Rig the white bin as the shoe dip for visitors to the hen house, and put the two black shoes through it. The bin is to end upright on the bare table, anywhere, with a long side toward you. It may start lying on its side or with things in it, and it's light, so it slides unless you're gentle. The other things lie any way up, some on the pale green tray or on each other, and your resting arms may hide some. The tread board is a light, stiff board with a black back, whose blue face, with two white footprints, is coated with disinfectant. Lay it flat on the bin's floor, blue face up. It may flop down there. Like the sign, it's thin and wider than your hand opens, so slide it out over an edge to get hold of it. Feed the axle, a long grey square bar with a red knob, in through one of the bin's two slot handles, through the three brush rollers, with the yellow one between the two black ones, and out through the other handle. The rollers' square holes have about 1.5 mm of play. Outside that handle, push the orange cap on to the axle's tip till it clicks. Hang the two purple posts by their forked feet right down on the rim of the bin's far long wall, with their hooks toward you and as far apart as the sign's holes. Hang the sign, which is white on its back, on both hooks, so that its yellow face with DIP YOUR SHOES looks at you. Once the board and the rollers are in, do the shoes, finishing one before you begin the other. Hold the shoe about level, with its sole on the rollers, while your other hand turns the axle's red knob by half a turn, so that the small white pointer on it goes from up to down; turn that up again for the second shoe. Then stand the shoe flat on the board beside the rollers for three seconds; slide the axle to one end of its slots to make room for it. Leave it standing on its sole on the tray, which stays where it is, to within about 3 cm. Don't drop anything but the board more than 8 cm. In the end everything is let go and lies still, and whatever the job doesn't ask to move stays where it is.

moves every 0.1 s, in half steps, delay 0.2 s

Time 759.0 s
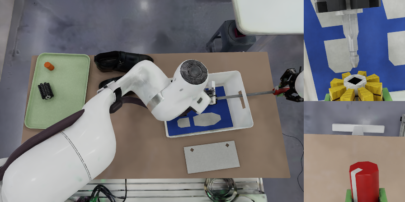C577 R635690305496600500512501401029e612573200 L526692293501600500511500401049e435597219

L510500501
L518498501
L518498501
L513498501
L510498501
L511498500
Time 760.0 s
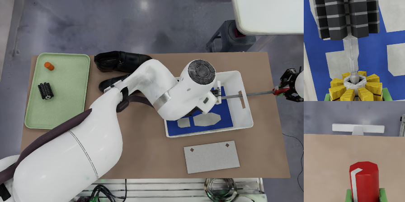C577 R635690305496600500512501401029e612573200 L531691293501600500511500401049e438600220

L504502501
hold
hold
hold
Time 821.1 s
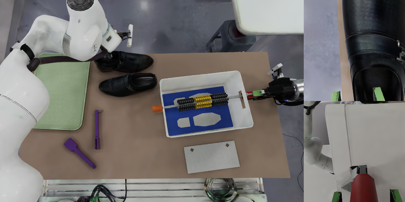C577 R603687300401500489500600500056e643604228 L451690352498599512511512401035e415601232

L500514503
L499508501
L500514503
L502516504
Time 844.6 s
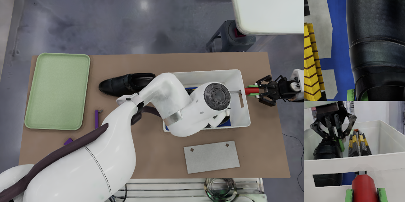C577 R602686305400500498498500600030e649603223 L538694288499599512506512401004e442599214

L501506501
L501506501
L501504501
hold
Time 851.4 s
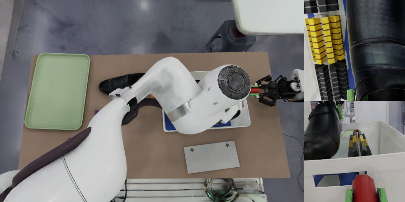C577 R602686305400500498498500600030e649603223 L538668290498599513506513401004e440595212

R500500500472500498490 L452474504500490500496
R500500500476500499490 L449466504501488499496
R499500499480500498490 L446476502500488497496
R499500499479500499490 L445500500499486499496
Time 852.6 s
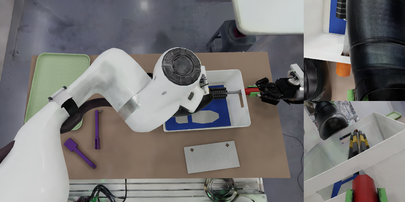C577 R602687304400501498499542591030e647602224 L505658292495599511530512405004e422581201

R499500501476500499490 L424498508501484499496
R499500501484500499490 L449492504500490497496
R499500501484500499490 L462496500501490499496
R497498500479500499490 L452500504500486500496
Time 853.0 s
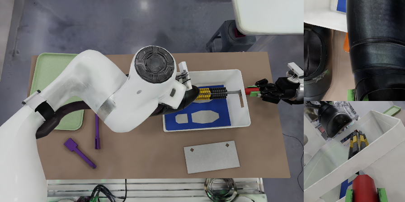C577 R602687304400502498499553584030e647602224 L495659292494599511538512408004e417578197

R497498500477500498490 L425498509501484499496
R497498500484500499490 L449492507501490499496
R497500500484500499490 L459496500501490499496
R499502499479500499490 L451500503500486500496
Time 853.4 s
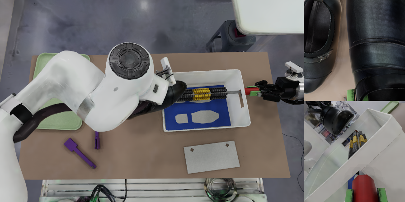C577 R602686304400502498500566575030e646602224 L482658293493599510547512413004e412576193

R499500501476500499490 L424496508501482499496
R499500501484500499490 L449492507501490499496
R499498501486498500490 L460496501501490499496
R499500499479500499490 L453500503500486500496
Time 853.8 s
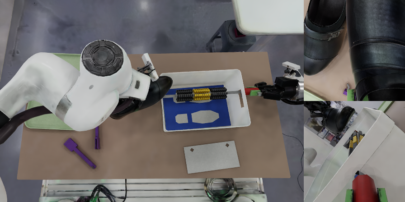C577 R602687304400503497500575566030e646602224 L471658294492599509555512417004e408574190

R499500499476500499490 L424498508501484499496
R499500499484500499490 L451492506503490500496
R499498499484500499490 L459496503503490500496
R497498500479498499490 L451498506500486500496
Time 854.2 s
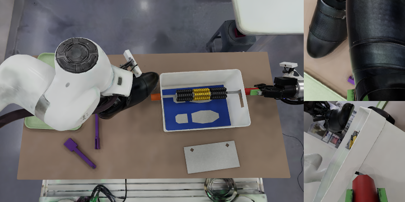C577 R602687304400503497501584554030e645602225 L458658294492599509563512423004e404573186

R497498500476498499490 L422496509500484500496
R499500499486500500490 L448492506501490499496
R499500499486500500490 L460496501501490499496
R499500499479500499490 L451500506501486499496
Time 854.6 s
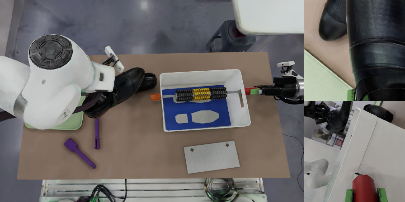C577 R602687305400503496502591542030e644602225 L446658295490599508570512430004e401572183

R500498500476498499490 L425498509503484500496
R499498499486498500490 L451494506503490500496
R499498499484500499490 L459496503501490501496
R500500497477500501490 L446500507500486500496
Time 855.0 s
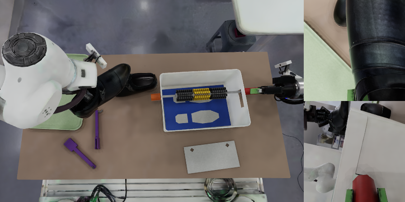C577 R602687305400504496502596529030e644602226 L435659296490599507576512437004e399572181

R499498499476500499490 L422502509500484500496
R499498499486500500490 L451498506501490499496
R499498499486498500490 L462502503503490500496
R499498499477498501490 L451510506501486501496
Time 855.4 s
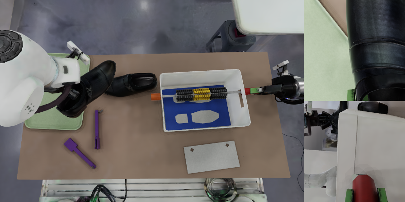C577 R602687305400504496503599515030e643602226 L424659297489599506582512444004e397572180

R499498499475498501490 L425516509501482501496
R499498499486500500490 L451508509503490500496
L462512505503490500496
L452520504501486499496
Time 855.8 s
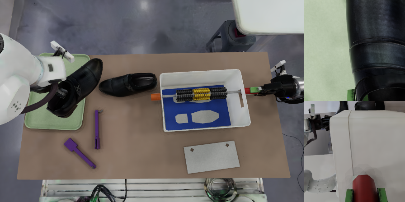C577 R602687305400504495504600501029e643602227 L413662297488599505587512452004e396572179

R497498497 L428528509500484500496
R497498497 L455516510501490501496
L466518509501490501496
L456524508503486500496
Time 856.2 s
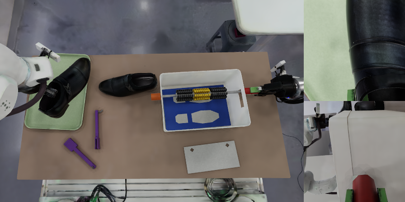C577 R602687305400504495504600500029e643602227 L402667298488599503591512461004e395572179

L429536508503484500496
L455522507503490500496
L466518507501490501496
L455524510501486501496
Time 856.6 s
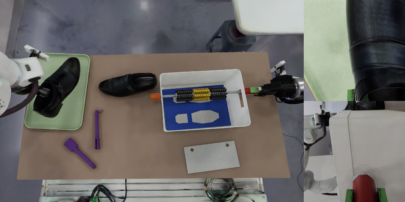C577 R602687304400504495504600500029e643602227 L392673298488599503595512470004e394572182

L431536512500484500496
L455524510500490500496
L466518509501490499496
L458520510503486500496
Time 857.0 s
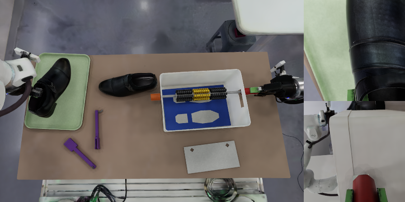C577 R602687304400504495504600500029e643602227 L382679299487599501597512479004e394573185

L432534510501484501496
L456524508501490501496
L472518509501492499496
L472516509501492499496
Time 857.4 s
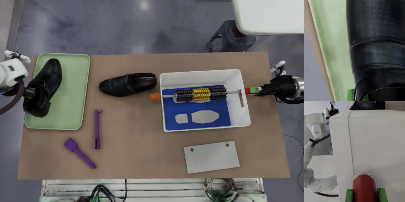C577 R602687304400504495503600500029e643602227 L372685299487599500598513488004e393574189

L459522508500490500496
L475524509501494501496
L493518507
L495516506
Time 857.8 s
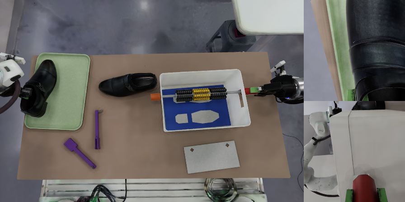C577 R602687304400503495503600500029e643602227 L365690300487599499599513494004e393575193

L496510504
L497506506
L500508506
L500512506
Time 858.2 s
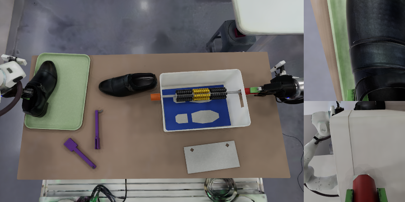C577 R602687304400503495503600500029e643602227 L365693300487599499599513495004e393575195

L499514507
L499510504
L499504504
L499502504
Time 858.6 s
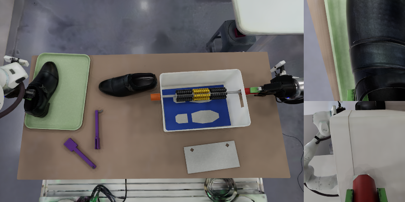C577 R602687304400503495503600500029e643602227 L365696300487599499599513495004e394576197

L499500504
L499500504
L499500504
L499500504
L499500504
hold
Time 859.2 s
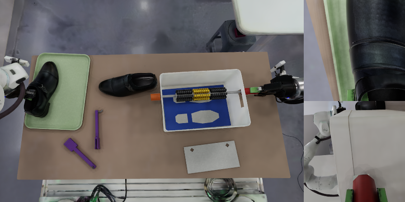C577 R602687304400503495503600500029e643602227 L365696300487599500599513495004e394576197

hold
hold
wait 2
R500500500503500500515 L500498500500498500532
R500500500507500501515 L500500500500498500532
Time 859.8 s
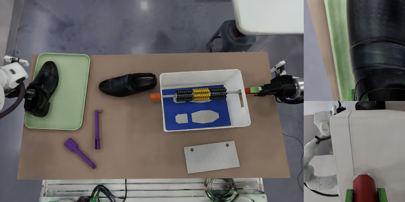C577 R602687304400503495503600500029e643602227 L365696301487599500599513495004e394576197

R500500500526500502515 L504470498500500500530
R501500501541500503509 L508442497499500499521
R501502501526500502500 L506450497500500500512
R500504500520500502500 L520462497500492500500
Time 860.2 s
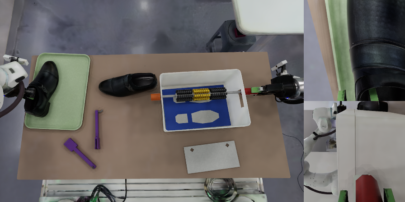C577 R602686304400503495502598518044e643602227 L366691301488599500599512495033e394575195

R500504500528498502500 L538472503500486500500
R500504500531500502500 L551450507501484499500
R503502500531500502500 L555460505501480499500
R501502501533500503500 L562486507503474497500
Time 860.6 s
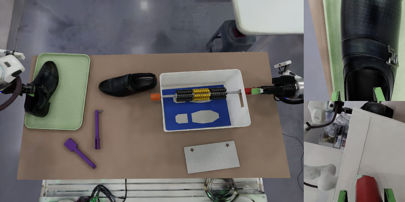C577 R602686304400502496501593536044e644602226 L373682302489599500599511503036e394574191

R500502500531500502500 L567500511503476497500
R500504500531500502500 L565496512503476497500
R501504499531500502500 L563490509503474497500
R503504500528498502500 L563494509501476499500
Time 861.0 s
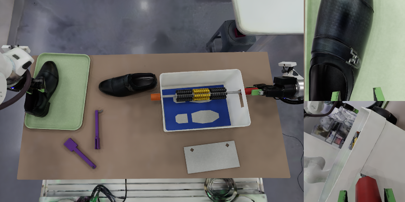C577 R602686304400502496499584554044e645602226 L385680304491600501598509519036e395574190

R501504501531498502500 L564494511503474497500
R501504501534500502500 L563494512503472497500
R500502500530500503500 L563494509503476497500
R501504499528500502500 L564494511501476499500
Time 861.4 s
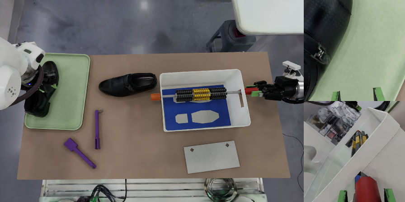C577 R602686304400501496498569572044e646603225 L398678306493600501593506537036e397574191

R500502500531498502500 L565494512503474497500
R501502501531498502500 L561494511503476497500
R501502501531500502500 L563494509503476497500
R503504500533500503500 L564494511503474497500
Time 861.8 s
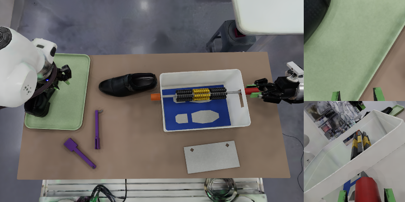C577 R601686304400501496496549587044e647603225 L414676309495600503584502555036e400574193

R503504500531500502500 L563494512501476499500
R501504501530498501500 L564494511501476499500
R501504501531498502500 L563494512503472497500
R501502501531498502500 L564494511503474497500
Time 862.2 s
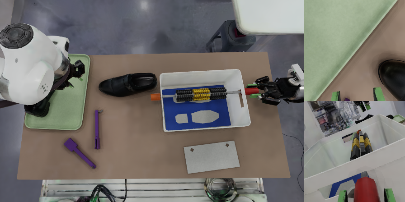C577 R602686304400500496496527596044e648604224 L427675311497600504572500569036e403575196

R503504500531500502500 L564494511503476497500
R503502500531500502500 L563494512503474497500
R500502500530500503500 L561494511503476497500
R500504500516500501500 L563494512501476499500
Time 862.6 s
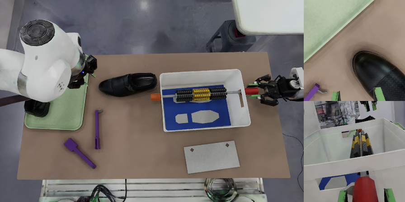C577 R602686304400500495495507600044e649604224 L439673313498600506560496580036e405576199

R501504501 L564494514501474499500
L563494512503476500500
L561494511504476498500
L560492512504472498500
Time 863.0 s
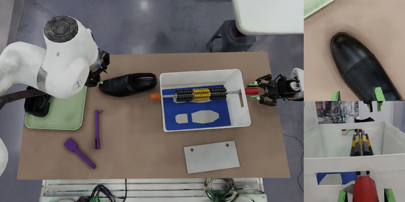C577 R602686304400500495495497600044e649604224 L455672316500600508542493590036e410578203

L560492515503474497500
L561496514503476500500
L563494515504474498500
L561492511504476498500
